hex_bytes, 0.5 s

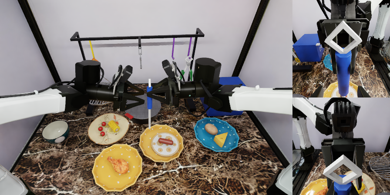R 8 345 434, -100 6 -1, -1 0 100, 18. L -25 368 438, 98 19 3, 2 4 -100, 46. Camera 659, -1 65 76, 100 2 0

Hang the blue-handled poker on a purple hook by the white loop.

8128048027FC8127E7E0D7F67F05F47F57F77F2815
